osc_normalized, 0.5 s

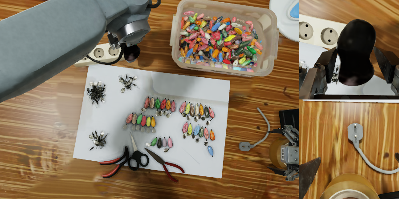R 221 -375 63, 1 34 -94, 100 -3 0, 101. L 537 44 92, 12 4 -99, 39 -92 1, 53. Camera 304 -3 748, 10 -3 -99, 0 -100 3

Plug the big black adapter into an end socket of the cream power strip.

[-0.002, -0.005, -0.014, 0.000, 0.000, 0.000, -1.00, 0.000, 0.000, 0.000, 0.000, 0.000, 0.000, 0.76]
